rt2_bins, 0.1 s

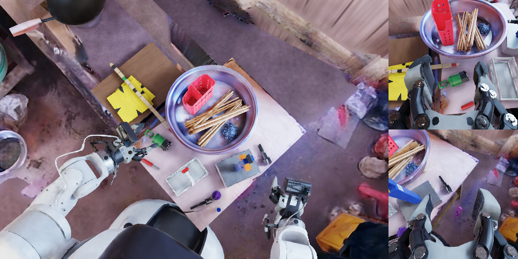R 439 -215 196, 80 31 -52, 35 -94 -3, 67. L 340 232 190, 86 -34 -37, -38 -92 -5, 63. Camera 236 -1 1176, 19 12 -97, 51 -86 0

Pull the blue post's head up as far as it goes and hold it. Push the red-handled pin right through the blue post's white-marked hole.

0 124 135 131 130 124 139 127 125 129 122 134 134 116 170
